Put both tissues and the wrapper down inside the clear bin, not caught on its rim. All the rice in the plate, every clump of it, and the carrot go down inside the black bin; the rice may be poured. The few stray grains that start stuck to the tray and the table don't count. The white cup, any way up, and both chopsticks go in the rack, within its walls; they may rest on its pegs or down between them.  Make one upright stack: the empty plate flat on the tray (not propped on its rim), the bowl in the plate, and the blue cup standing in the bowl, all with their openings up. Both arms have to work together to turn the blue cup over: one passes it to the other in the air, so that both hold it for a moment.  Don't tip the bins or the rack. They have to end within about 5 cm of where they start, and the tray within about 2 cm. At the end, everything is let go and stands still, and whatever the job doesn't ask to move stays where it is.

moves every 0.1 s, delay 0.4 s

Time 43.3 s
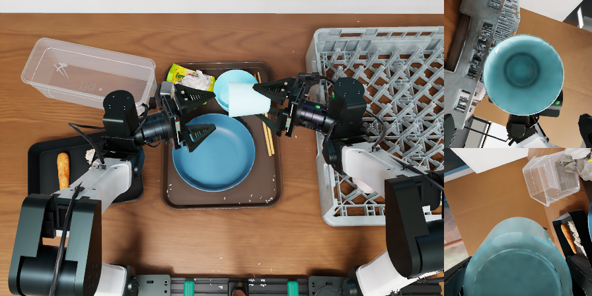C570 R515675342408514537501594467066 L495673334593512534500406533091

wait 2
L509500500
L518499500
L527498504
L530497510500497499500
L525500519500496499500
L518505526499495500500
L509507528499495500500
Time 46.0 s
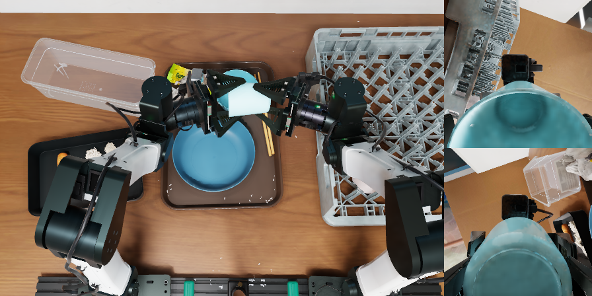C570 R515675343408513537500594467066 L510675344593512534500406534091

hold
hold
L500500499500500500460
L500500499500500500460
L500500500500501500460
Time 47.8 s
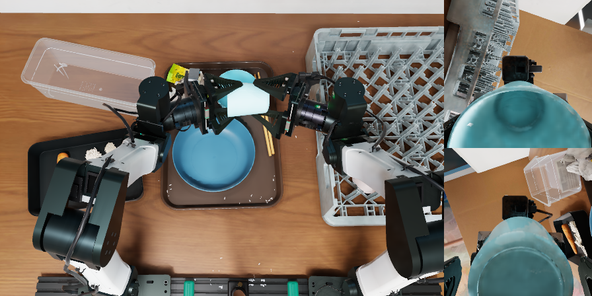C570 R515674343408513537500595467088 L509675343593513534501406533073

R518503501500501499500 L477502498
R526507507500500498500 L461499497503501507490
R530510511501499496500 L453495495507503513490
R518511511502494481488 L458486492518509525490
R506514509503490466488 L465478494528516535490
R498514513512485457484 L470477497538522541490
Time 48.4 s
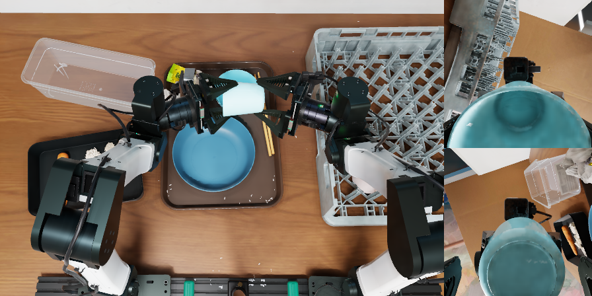C570 R521675345409515539500594466088 L500681343592521534504410543073

R497515525521481452489 L468486502542524545490
R494534532517481449484 L469496500540525548490
R496552534511484447488 L471502498535525550490
R500558536507486446484 L468503498530523552490
R503556537504488445489 L465502498527521552490
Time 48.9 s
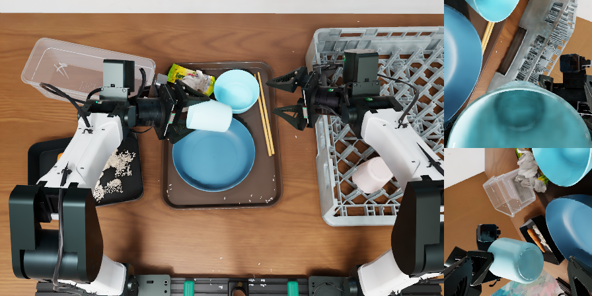C570 R524677347419551528537582457066 L487680336582553520544418536073

R505551533503490449487 L461507495522519550490
R507548528503491453491 L458512491517516549490
R509542523503495468500 L463510494514512542490
R509536521503497481500 L467509495512509537490
R510532511500499489500 L474505497509506527490
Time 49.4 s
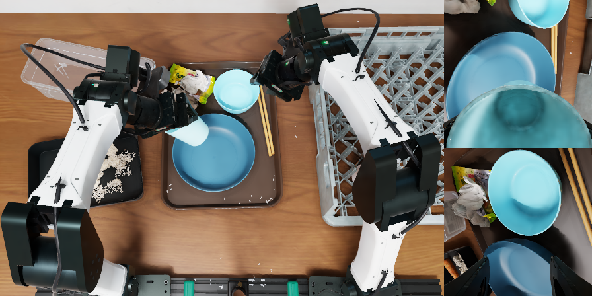C570 R519692360466592519589538475038 L474684332541588523591460492073

R508529504497499493500 L481501499508504520490
R508523499496500496500 L486498501505501513490
R509519498495501497500 L489497501503499508490
R507518497495501497500 L492497501502499505490
R506518497496501498500 L495497500502499503490
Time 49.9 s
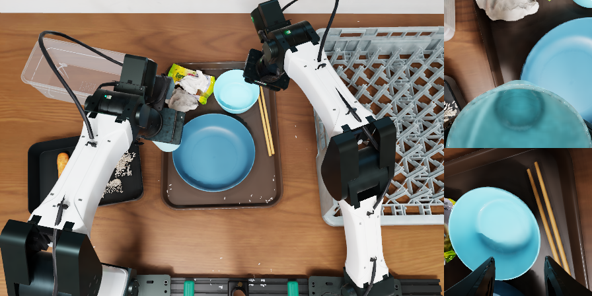C570 R520698366483596524595522479036 L465688331512595529598495479073

R506518497496501498500 L496497500502499503490
R506519497495501498500 L497497500502499503490
R506519496495501497500 L497497500502499503490
R506519497495501498500 L497497500502499503490
R506518497495501498500 L497497500
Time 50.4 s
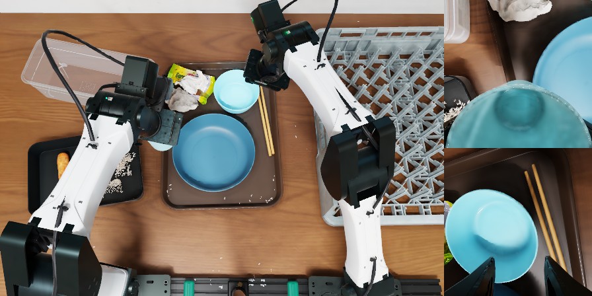C570 R520698366484596524595522479036 L464688331508595530598498478073

R505517497496500498500 L499497500
R504512496497500498500 L500498499
R502506497
R501504497
R500503498 L502501499
R500502498 L501501499
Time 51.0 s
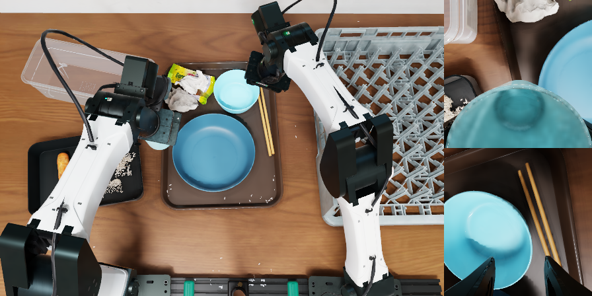C570 R522702366485597521595520478036 L463687331506595532598501479073

hold
hold
hold
hold
R499506498
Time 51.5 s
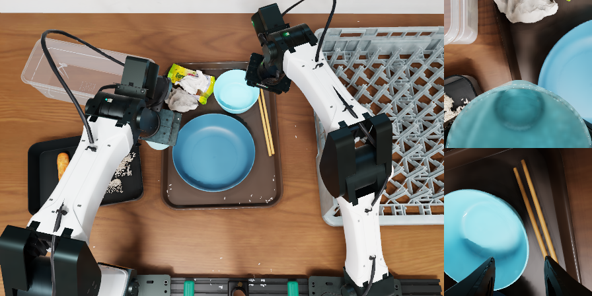C570 R522703365486597520596518477036 L463687331506595532598501479073

R500511497500500501500
R497523497500501501500
R493529498
R491529498500500500500
R491528497
R491520499
R490512499
R493498504
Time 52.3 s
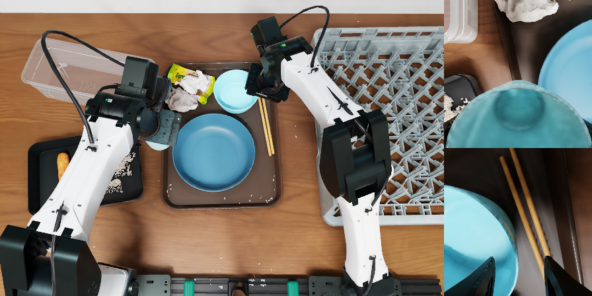C570 R523714364487597518596517477036 L463687331506595532598501479073

R496489508503501502500
R496488508504501502500
R495488508504501502500
R495488507504501502500
R495488508504501502500
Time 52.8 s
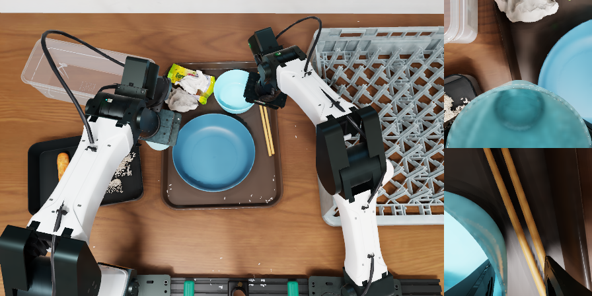C570 R522719363488598517596516477036 L463687331506595532598501479073

R495488507504501502500
R495488507504501502500
R495488507504501502500
R496489507503501502500
R497489506503501502500
R497490506503500502500
R498492503
R498492503
R498493502
R498493502
R499494501
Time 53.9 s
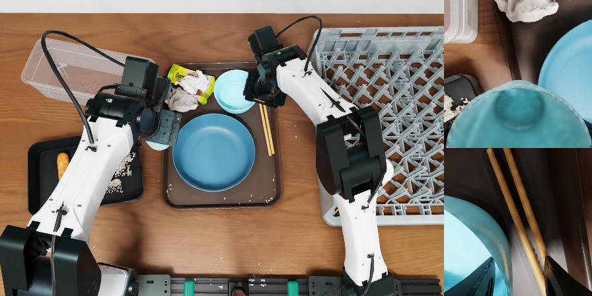C570 R522719364487597518596517477036 L463687331506595532598501479073

R499495501
R500496501
R500499500
hold
hold
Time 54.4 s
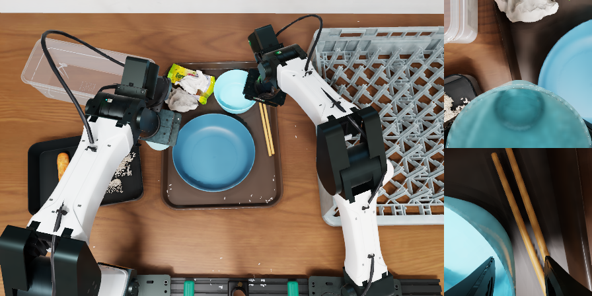C570 R522717365486597520596518477036 L463687331506595532598501479073

hold
R500501500499500500465
R500501499499500500465
R500501500500500500489
R500502499499500500495
R500502498499500500495
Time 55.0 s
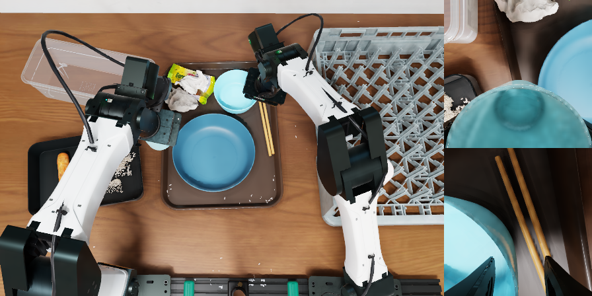C570 R522717365486597520596518477009 L463687331506595532598501479073

R500502499499500500495
R499488501501500500495
R499473503502500501495
R496455504505500502495
R493442504507500503495
R491448493506499502495
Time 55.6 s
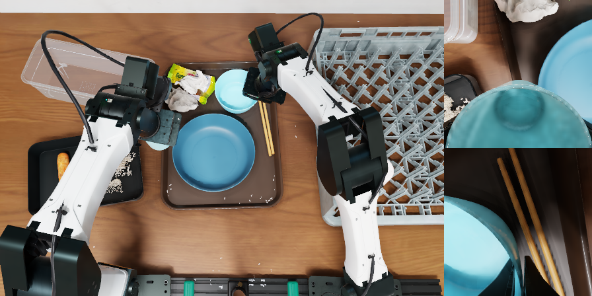C570 R522716365487597520596518477006 L463687331506595532598501479073

R488461481503498502495
R485478467500496500495
R484492456497494499495
R482503442496493498495
R480505434497493498495
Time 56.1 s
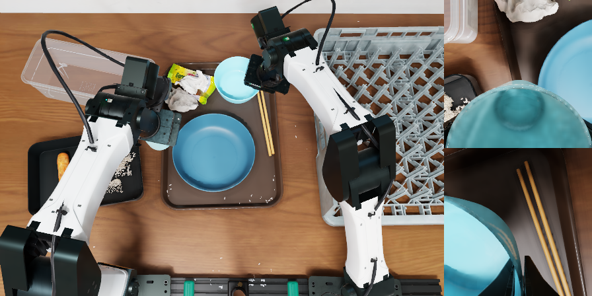C570 R520696364483595527595522480006 L463687331506595532598501479073

R479505430497493497495
R480504431497494497495
R486512445497495497495
R492521456497497497495
R498537470496499496495
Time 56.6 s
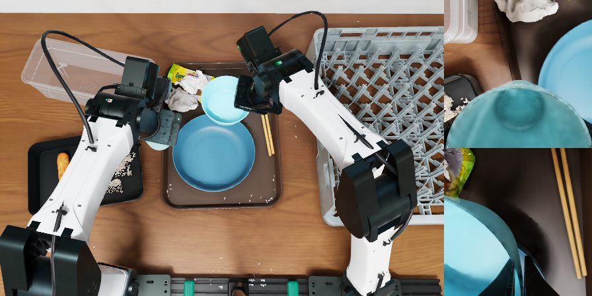C570 R511693339481596522597522491006 L463687331506595532598501479073

R502548477496501495495
R504553484496501495495
R507556487495501494495
R508552489495501494495
R509551488494501493495
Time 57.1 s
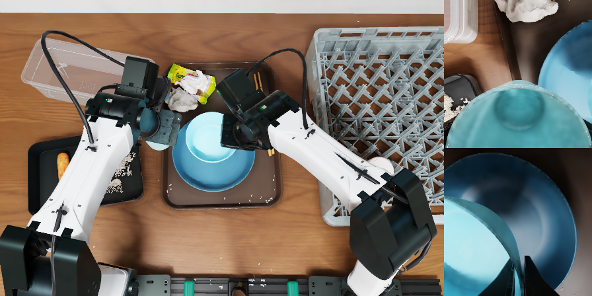C570 R506699326479596520597522496006 L463687331506595532598501479073

R509543487494500493495
R508535489495500494495
R508524493496500495495
R508517496497501496495
R508517496497501496495
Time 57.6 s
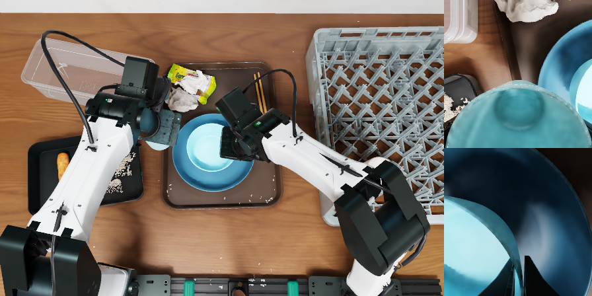C570 R506711325479596520597522495006 L463687331506595532598501479073

R508517495496501496495
R507517495497500496495
R507517495497500496495
R507517494496500496495
R507517494496500496495
R506517494497500496495
R506515495497500496495
R505510497498500497495
R502504499
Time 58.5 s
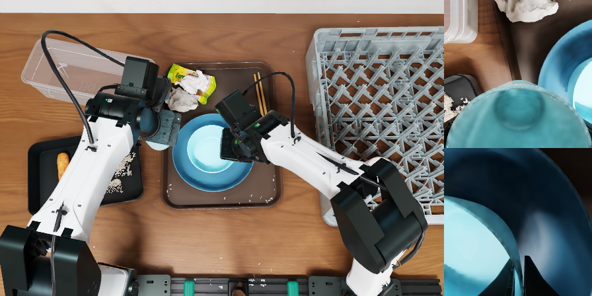C570 R506712325480596519598522495006 L463687331506595532598501479073

hold
hold
hold
R501500499500500500523
R500500499500500500523
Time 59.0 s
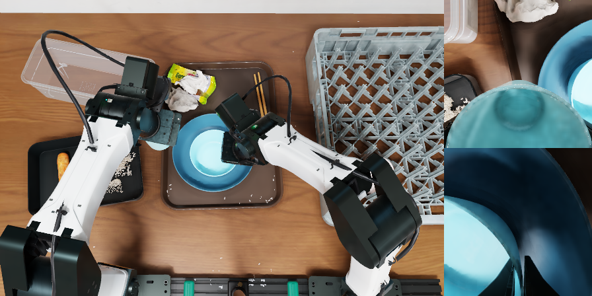C570 R507715324482597517598519494006 L463687331506595532598501479073

R500500500500500500516
hold
hold
hold
R502488503501500501500
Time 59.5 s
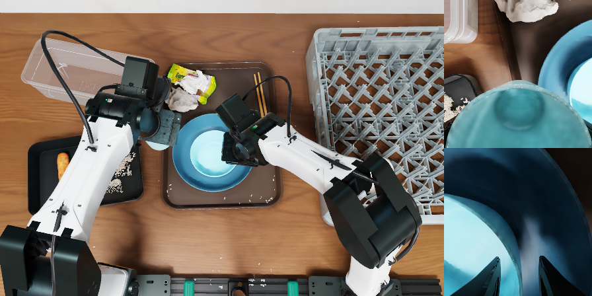C570 R507715324483597517598519494028 L463687331506595532598501479073

R504476506502500501500
R506463510502500502500
R506449518505500504500
R506450530507499503500 L502497501
R507460536508496500500 L504493501
R511473546507494497505 L513493500500502500490
R516485553507492495505 L522493500499504500490
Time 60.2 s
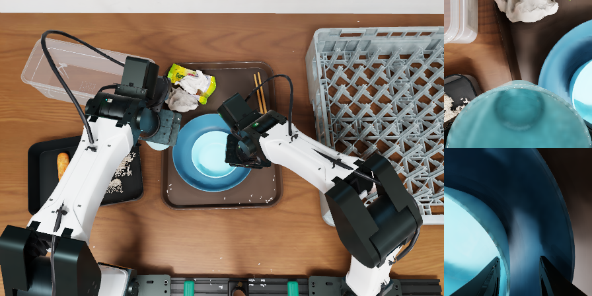C570 R512711324487598512599514493028 L463687331506595532598501479073

R521496564506491493505 L540498499501510499490
R525499569505490492500 L553504499502515499490
R525499571506490492500 L562511497501519500490
R524499569506489493500 L563517495499520501490
R519502554505490494500 L550529492497518502490
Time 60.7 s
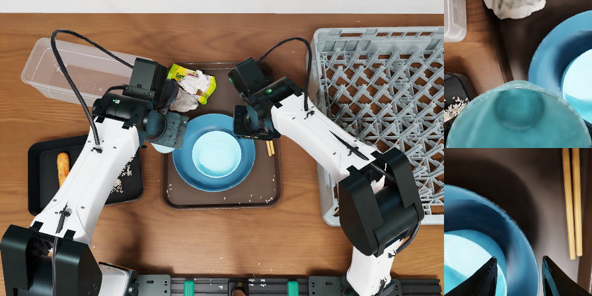C570 R517704340490598517599510498034 L470686329508595531596501473073

R514505541503492495500 L539536491497516502490
R508506524501494496500 L522540493497509502490
R503506517500496498500 L510547491495504503490
R502503511 L502542493495501503490
R502501509 L500536494496500502490
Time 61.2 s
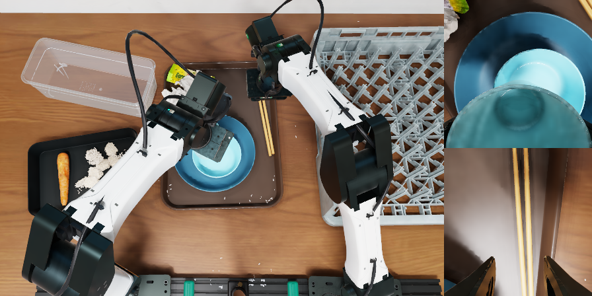C570 R526708364498598519600501509035 L495694326517594530586501448073

R499497506 L499526496497500502490
R495494505 L499521496496500502490
R495494505 L498511499497500502490
R496494505 L497504503499500501490
R498495505 L497504503
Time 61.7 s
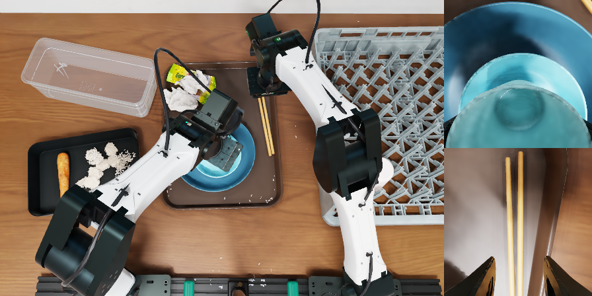C570 R526711365499598518599499512035 L496705325517594529584501446073

R498495505 L498504502
R498495505 L499504501
R498495505 L499504502
R498496504 L499504502
R499499502 L499504502
L499503502
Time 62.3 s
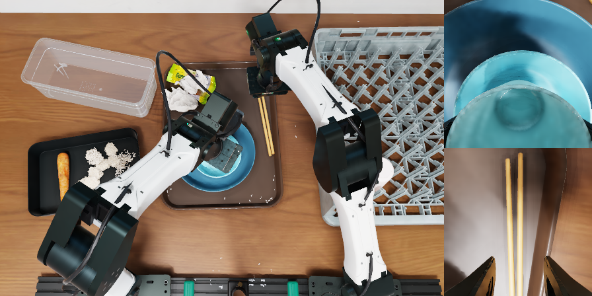C570 R526710366499598519599499512035 L496706325517594528584501446073

L499503501
L499502502
L499501502
L499500502
L500499502
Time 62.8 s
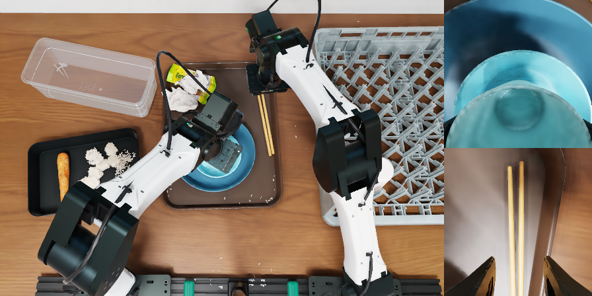C570 R526710367499598519599499511035 L496706325517595528584501446073

L500499502
L500499502
L500499502
L500498502
hold
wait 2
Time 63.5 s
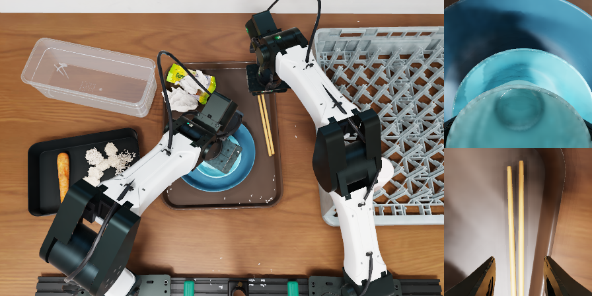C570 R526710367499598519599499511035 L496707325516595527584501446073

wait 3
R499511499499499500505 L500500499500500500519
R498522498498499500505 L500500499500500500519
R497534497498498500500 L500500499500500500516
R497543492496497499500
R499543488495497498500
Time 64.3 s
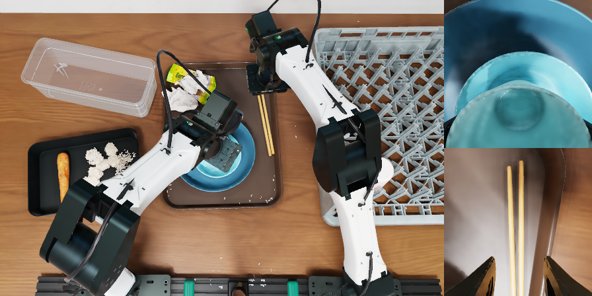C570 R525710367498598520599500511039 L496706326516595528584501446083

R499538488495497499500
R498528489496497499500
R498521490497497499500
R499510493498498500500
R500503495499499500500
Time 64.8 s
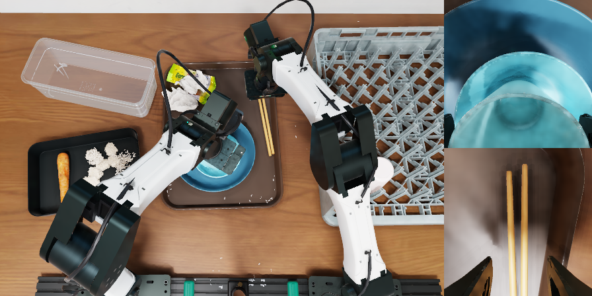C570 R525721368498598520599500511040 L496706326516595528584501446091

R500504494
R500504494
R500504494
R500504494
R500504494
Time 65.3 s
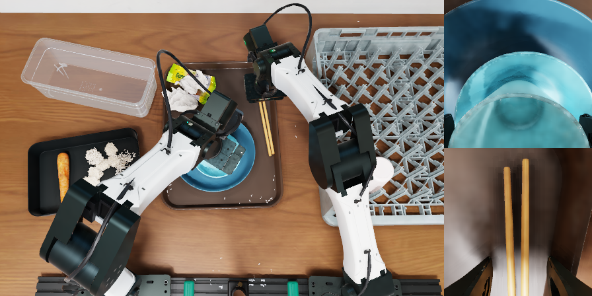C570 R525722369498598521599500511040 L496706326516595528584501446091

R500504494
R500504494
R500504494
R500504495
R500504495
R500503495
R500503496
R500503497
R500503497
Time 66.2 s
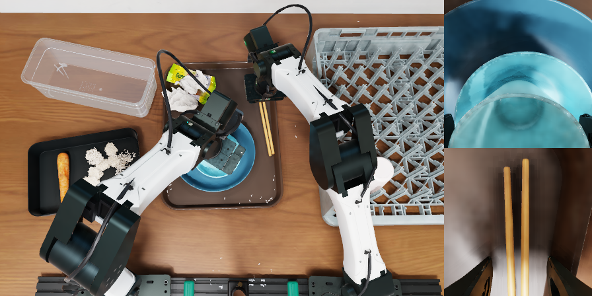C570 R525722368498598521599500511040 L496706326516595528584501446091

R500503497
R500503498
R500503498
R500503498
R500503498
R500503498
R500503498
R500502498
R500502498
R500503498499500500469
R500502498499500500469
R504502500500501499486
R508502502
R508502502
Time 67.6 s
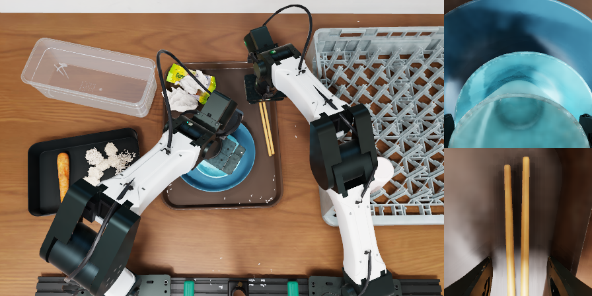C570 R523722367496598520599501513017 L496706326516595528584501446091

R508502502
R507488505501502499500
R507473507503502500500
R511452511506502501500
R514431519511503503500
R523420523516504503500
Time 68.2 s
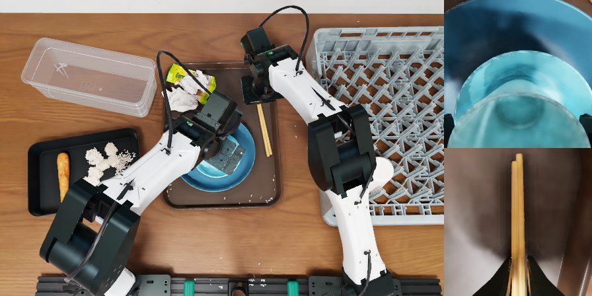C570 R523722366497598518599501514010 L496707325516595528584501446091

R532411528520505504500
R548404531524506504500 L501487502501500499500
R560408529524506503500 L503474504
R568415524522506502500 L502458509
R570418520520505502500 L503444519505499497500
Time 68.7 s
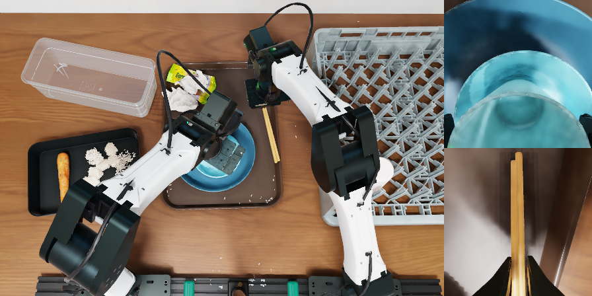C570 R528713363498599516599500514010 L496707325516595528584501446091

R570411519522505501500 L501453528505503499500
R568404519523504501500 L497468532503506501500
R565404517524503501500 L491486541502512505500
R563404518525503501500 L487502547501517509500
R553422515524502501500 L481513559501521510495
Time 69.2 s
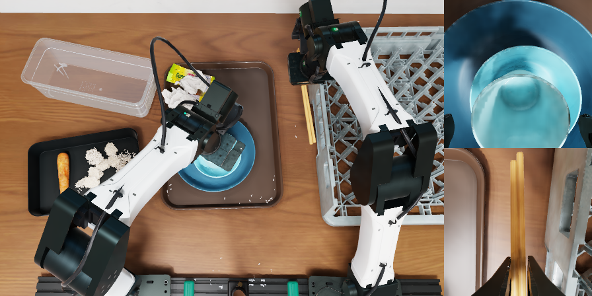C570 R553691368499595531600499507011 L495694326515595527585501447091

R544439513524502501500 L477516568501523511495
R531462512515501501500 L474517573502524511494
R523483506504501501500 L474518573502525511500
R516504507500501502500 L478518561502524510500
R512521513501502502500 L481518551502521509500
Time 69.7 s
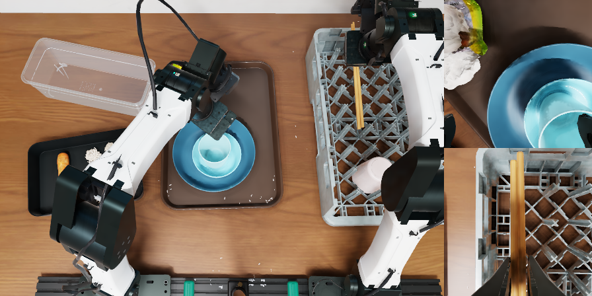C570 R576674372501589546600498502011 L488691346511596527575510435087

R511523511501502502500 L488517533500515507500
R510520508500502501500 L493515522499510505500
R510507509503503501500 L496513513498506503500
R510497511505503501500 L496512509498504502500
R508483512507503500500 L499510506
